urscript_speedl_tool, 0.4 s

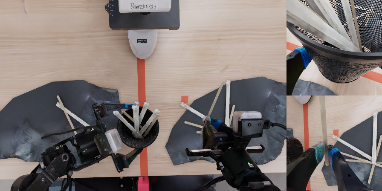R 139 560 -50, -25 77 59, 95 32 -1, 5. L -13 623 -64, 87 35 35, 38 0 -93, 85. Camera 706, 0 100 1, 100 0 0

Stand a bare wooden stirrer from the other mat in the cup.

speedl(in_tool([0.046, -0.179, -0.080, 0.61, 0.67, -0.48]), a=5) # right
rq_move(255) # right
speedl(in_tool([0.000, 0.000, 0.000, 0.00, 0.00, 0.00]), a=5) # left
rq_move(134) # left
